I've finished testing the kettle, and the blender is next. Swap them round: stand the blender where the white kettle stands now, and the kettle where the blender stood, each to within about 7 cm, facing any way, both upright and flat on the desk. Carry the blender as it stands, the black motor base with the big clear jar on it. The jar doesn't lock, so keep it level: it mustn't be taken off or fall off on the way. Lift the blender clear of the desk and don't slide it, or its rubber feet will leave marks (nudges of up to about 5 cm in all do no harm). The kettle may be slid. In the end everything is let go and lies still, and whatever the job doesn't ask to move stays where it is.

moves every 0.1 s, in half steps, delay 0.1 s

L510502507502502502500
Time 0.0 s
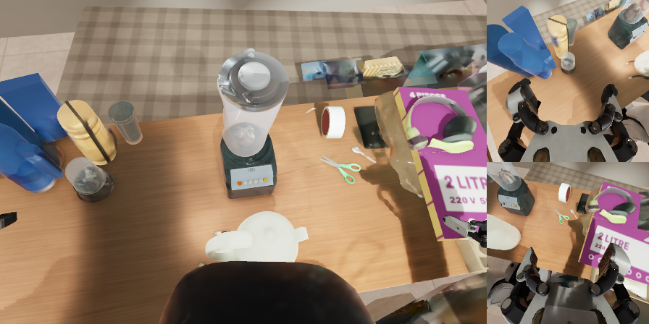C563 R610646304472559576593499536121e620620179 L388641305530558576592503462121e372655196

L517506511506506504500
L542516525513514513492
L558522536517520517492
L583530548521528521485
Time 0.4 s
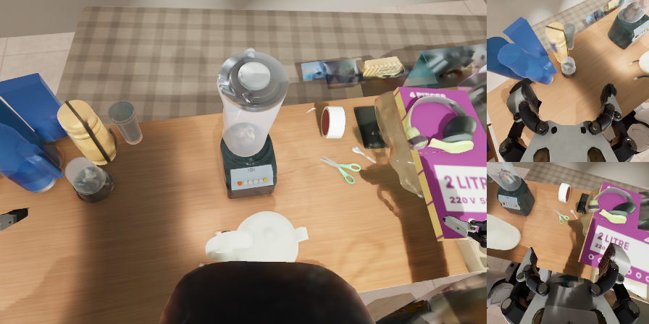C563 R610646304472559576593499536121e620620179 L393643309531554578589512456116e373656197

L596532556526532526489
L609538553524538528484
L611540549522540528490
L614542542520546527484
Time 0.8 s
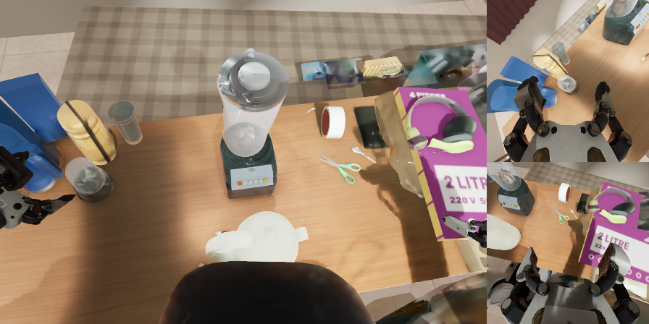C563 R610646304472559576593499536121e620620179 L409647319538546580576534444100e372654199

L616544534516550527489
L611544523508552527485
L607544513504554528490
L596542498498554528487
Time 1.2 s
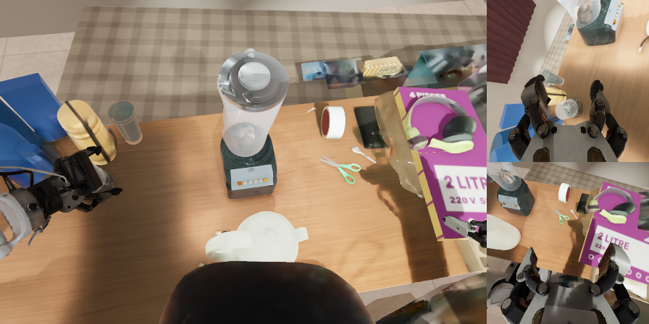C563 R610646304472559576593499536121e620620179 L436655327559545567539556427079e367636212

L589542488490556527491
L580542477484556527489
L574540469480554527493e558406598
L569532460476552522491e564430592
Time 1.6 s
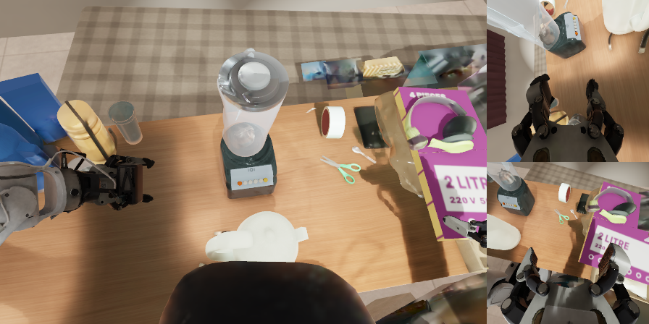C563 R610646304472559576593499536121e620620179 L456662322571561535496553416064e373606231

L567526454475550520494
L560524448472550522493
L558520444470550522500
L558518444469548520494e599464583
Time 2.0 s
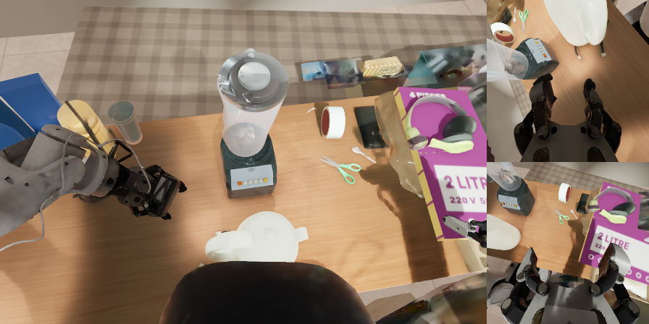C563 R610646304472559576593499536121e620620179 L468667312568573500461536415056e385595247

L556518444469546520500e623460578
L543520453473540520495
L537520460477534519500
L526514474485522511500
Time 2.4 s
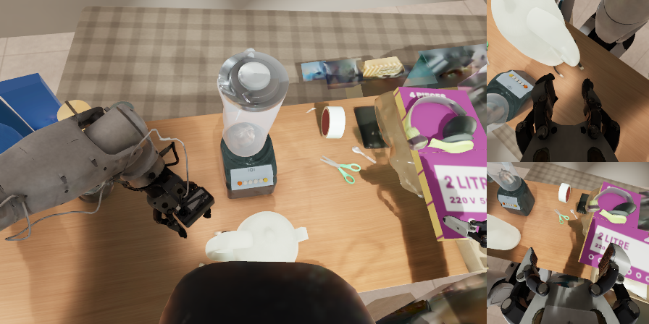C563 R610646304472559576593499536121e620620179 L480671298549577460429509430049e409588263

L515510485491514507500
L504504496496506504500e538488504
Le526486498
L496502504
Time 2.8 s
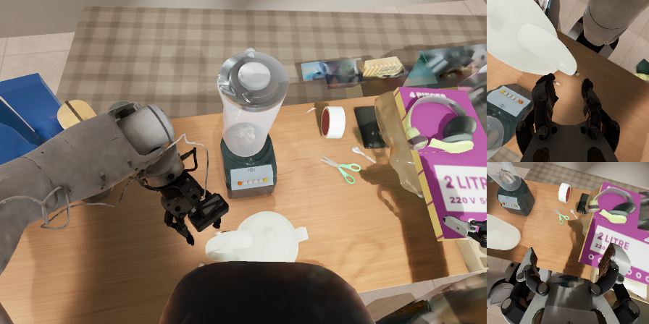C563 R610646304472559576593499536121e620620179 L483672295542576450423502437048e419587267

hold
hold
hold
L500504498498502498500
L502508494496506498500
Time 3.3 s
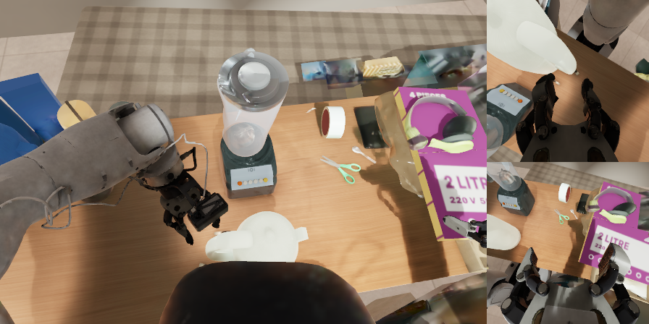C563 R610646304472559576593499536121e620620179 L483672295542576451423502437048e421586267

L505522484492512495500e535504514
L510530477488518493500e547510521
L508538468488518495500
L514540467490516493500
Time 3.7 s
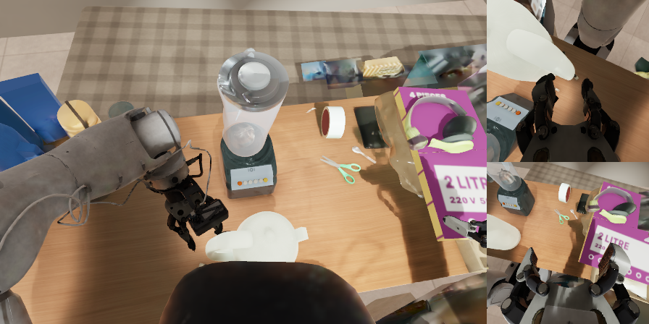C563 R610646304472559576593499536121e620620179 L484676291540571442417502444048e426588270

L516532469492512495500
L514524473492510497500e525512512
L507512486496506498460e522504505
L500506496498502500460
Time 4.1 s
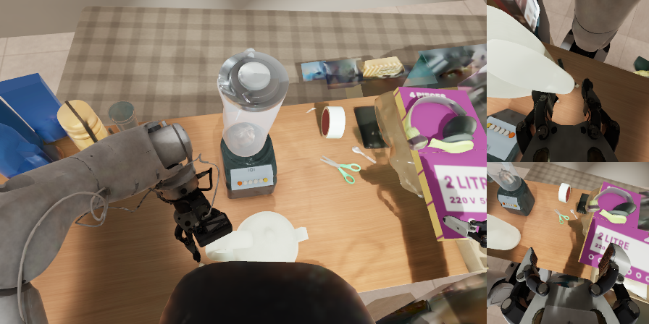C563 R610646304472559576593499536121e620620179 L487682286537567436413502451041e429592273

L498500500500500500466
L502498500500500498476
L502498500500500498476
L502498500500500498476
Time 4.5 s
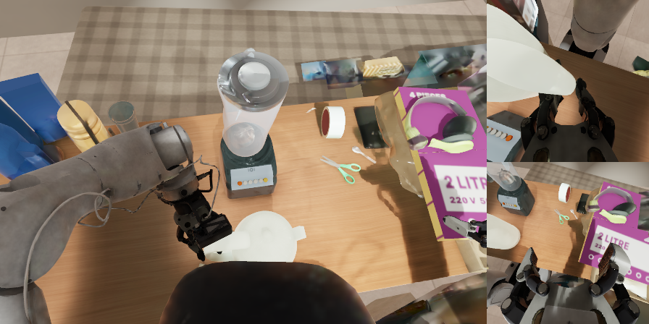C563 R610646304472559576593499536121e620620179 L487682286537567436413501451025e430592273

L502488500
L502480500
L502460500
L502446500
L504450502500500498478
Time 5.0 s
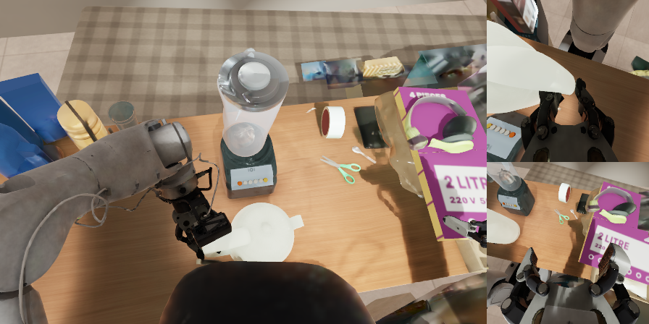C563 R610646304472559576593499536121e620620179 L486678286536567436413501452023e430590272

L506464500500500498479
L504480500500500498479e511486491
L506486500e510490495
L504492498
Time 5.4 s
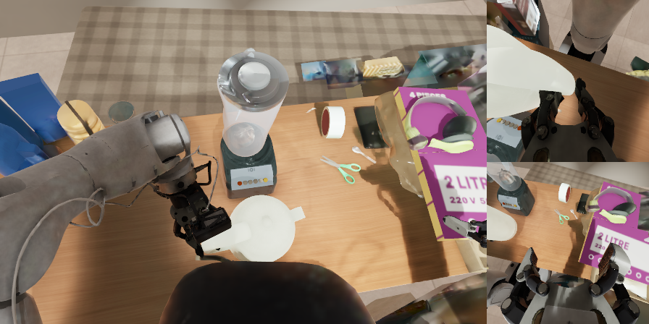C563 R610646304472559576593499536121e620620179 L486673286536567436412501452023e431587269

L504492500
L504492500
L504494500
L504494500
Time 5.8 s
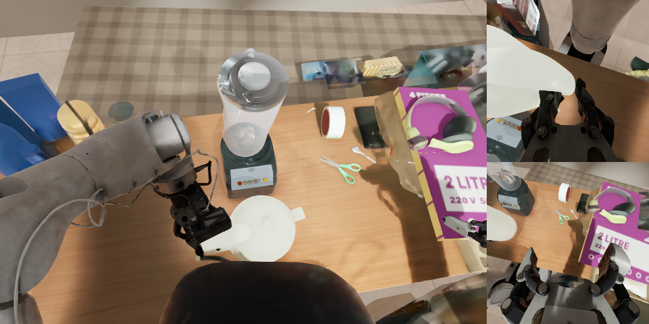C563 R610646304472559576593499536121e620620179 L486673286536567436412501452023e431586269

L504496500
L502498500
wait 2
L494498498500496500490
L484498495498492500490
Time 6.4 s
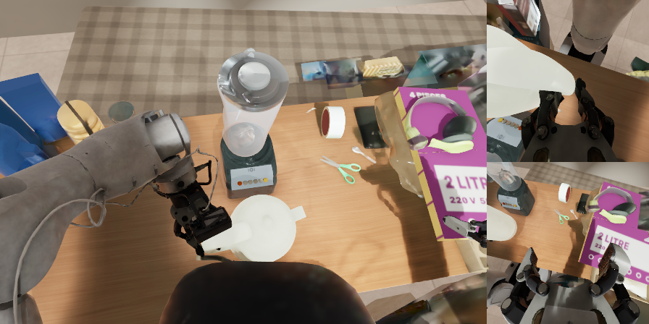C563 R610646304472559576593499536121e620620179 L487672286537567436413502451023e430586269

L461502487498484500490
L441504484498478500490
L419502477498470498490
L408500472496464496490
